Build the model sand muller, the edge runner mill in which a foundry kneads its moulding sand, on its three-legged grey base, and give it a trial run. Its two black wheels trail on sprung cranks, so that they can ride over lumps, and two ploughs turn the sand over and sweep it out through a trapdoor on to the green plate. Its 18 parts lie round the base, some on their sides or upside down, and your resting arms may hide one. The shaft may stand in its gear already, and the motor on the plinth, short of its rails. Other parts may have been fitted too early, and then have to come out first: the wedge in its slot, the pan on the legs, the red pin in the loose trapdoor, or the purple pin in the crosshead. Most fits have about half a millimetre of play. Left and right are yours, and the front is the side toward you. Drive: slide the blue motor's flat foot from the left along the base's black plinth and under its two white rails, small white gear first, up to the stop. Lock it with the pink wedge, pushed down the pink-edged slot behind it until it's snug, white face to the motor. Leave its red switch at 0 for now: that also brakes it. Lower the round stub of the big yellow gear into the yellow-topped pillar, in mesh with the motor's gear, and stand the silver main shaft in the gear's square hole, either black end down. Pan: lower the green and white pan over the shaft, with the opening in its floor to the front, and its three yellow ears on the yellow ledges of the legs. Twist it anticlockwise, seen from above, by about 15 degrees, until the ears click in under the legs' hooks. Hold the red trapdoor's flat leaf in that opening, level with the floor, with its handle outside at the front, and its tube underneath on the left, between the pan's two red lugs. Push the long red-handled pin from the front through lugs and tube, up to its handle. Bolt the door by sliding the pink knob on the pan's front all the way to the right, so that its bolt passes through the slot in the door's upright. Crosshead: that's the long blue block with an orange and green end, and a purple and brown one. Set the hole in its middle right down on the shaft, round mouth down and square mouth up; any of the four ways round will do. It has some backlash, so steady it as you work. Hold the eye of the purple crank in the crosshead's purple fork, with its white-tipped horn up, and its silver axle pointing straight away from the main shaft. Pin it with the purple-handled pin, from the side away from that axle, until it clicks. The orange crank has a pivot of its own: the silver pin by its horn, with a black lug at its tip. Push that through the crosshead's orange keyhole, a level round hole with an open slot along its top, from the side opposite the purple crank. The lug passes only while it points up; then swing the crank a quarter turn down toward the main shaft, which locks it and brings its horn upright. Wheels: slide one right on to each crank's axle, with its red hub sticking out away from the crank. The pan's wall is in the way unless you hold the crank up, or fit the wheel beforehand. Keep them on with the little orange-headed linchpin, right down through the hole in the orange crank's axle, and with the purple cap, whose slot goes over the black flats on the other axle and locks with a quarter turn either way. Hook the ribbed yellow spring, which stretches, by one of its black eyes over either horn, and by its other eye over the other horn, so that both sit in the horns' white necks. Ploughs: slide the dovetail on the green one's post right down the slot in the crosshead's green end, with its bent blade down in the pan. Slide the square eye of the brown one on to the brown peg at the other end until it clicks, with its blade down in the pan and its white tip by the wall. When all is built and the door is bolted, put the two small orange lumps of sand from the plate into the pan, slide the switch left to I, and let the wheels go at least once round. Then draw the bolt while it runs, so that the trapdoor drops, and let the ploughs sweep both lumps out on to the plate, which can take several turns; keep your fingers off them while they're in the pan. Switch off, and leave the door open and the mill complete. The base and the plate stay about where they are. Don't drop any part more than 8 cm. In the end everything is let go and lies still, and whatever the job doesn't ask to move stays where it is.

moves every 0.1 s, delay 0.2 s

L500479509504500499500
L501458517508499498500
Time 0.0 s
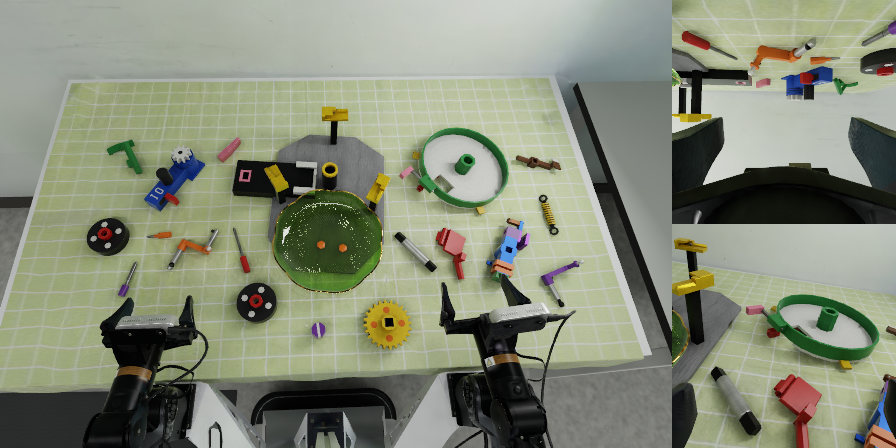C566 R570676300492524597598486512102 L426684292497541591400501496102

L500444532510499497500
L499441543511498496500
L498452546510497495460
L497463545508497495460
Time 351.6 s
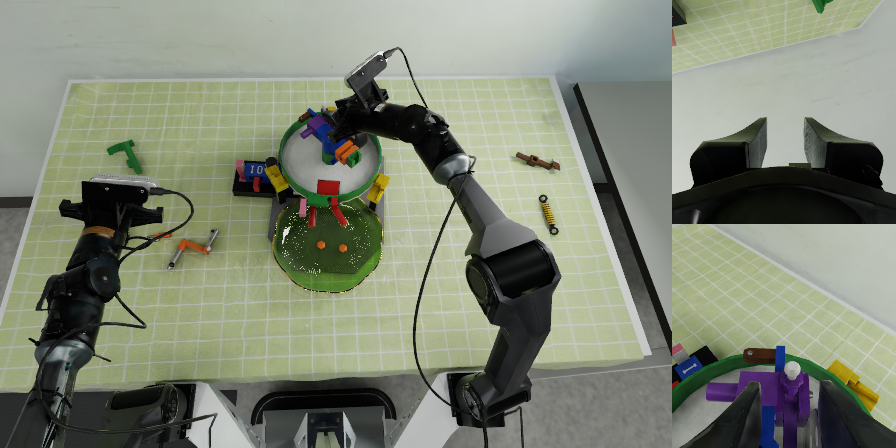C566 R503656380440555557569500573030 L414651335484540590403477494029

L477511465500485490500
L479512465500486491500
L481513468500487492500
L488510477499491495500
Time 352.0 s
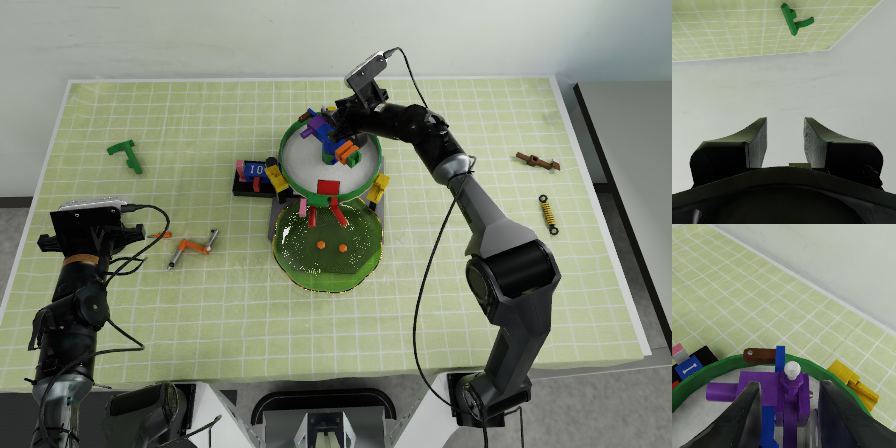C566 R503656380440555557569500573030 L406653324474540588403487477029

L491510481499492496500
L492509482500493496500
L492510482500493496500
L493509484499494497500
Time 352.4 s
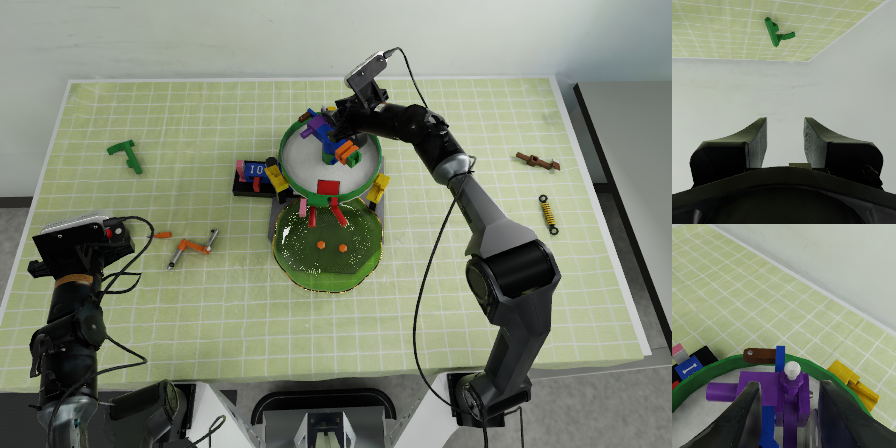C566 R503656380440555557569500573030 L401655317467541585406494467029

L494508486499495497500
L495508487499495498500
L496508488499496498500
L496508488499496498500
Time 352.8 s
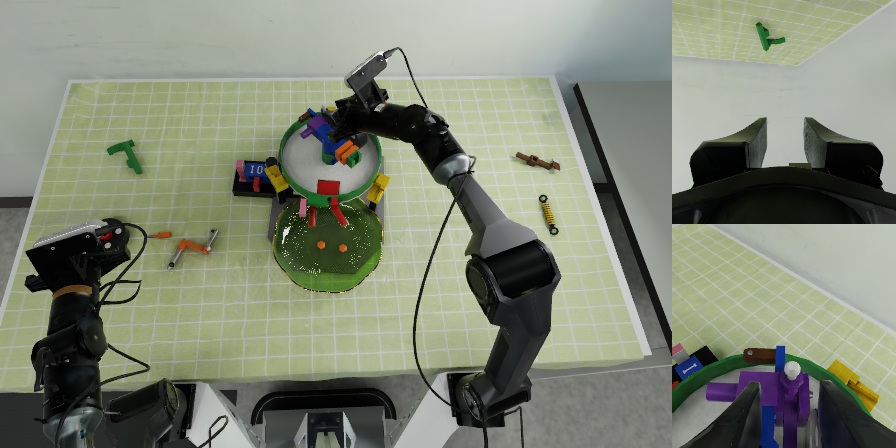C566 R503656380440555557569500573030 L399657313463541583408498461029

L496507489499496498500
L497506491499497498500
L498505494
L499505495
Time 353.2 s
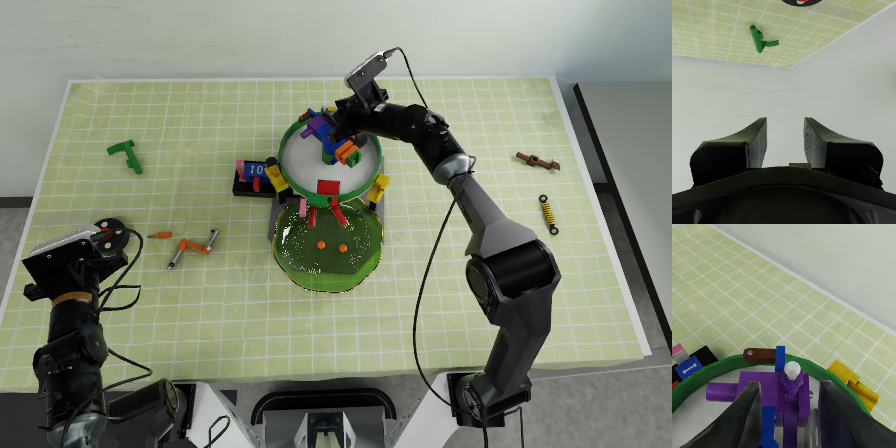C566 R503656380440555557569500573030 L398658310461541582410500457029

L500505495
L500505496
L500504496
L500504497
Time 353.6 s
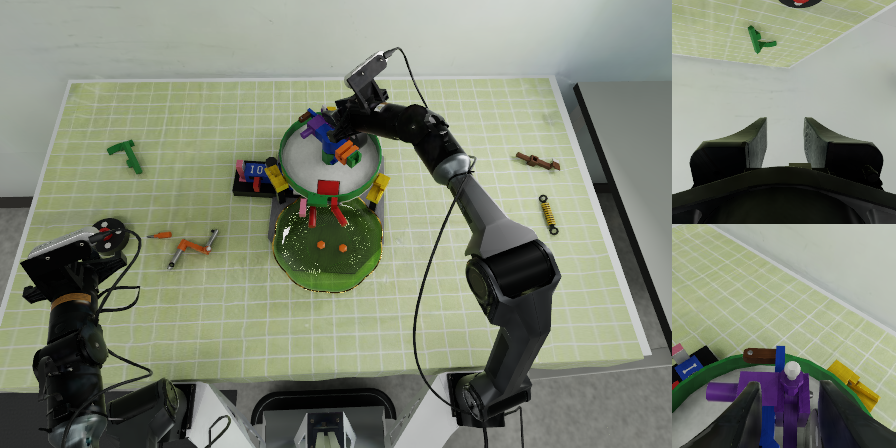C566 R503656380440555557569500573030 L398658310460541582410500456029

L500502498
hold
hold
hold
